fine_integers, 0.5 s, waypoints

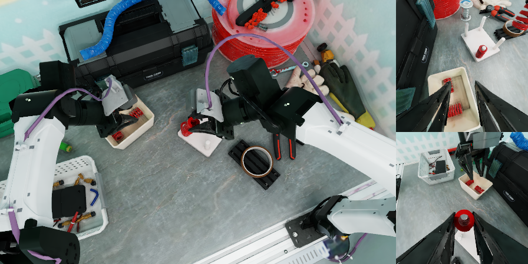R 341 -65 188, 29 76 -58, 93 -36 0, 30. L 448 69 138, 3 -69 -73, -100 -7 2, 41. Camera 142 11 753, 29 -13 -95, -39 -92 0
34117,-6454,18811,-19846,-13630,-10265,2990,44845,6948,13843,18446,-17106,7090,4144

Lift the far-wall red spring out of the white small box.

31403,-9998,12862,-22513,-14634,-8687,0,48363,8200,12734,23898,-17993,5974,4245
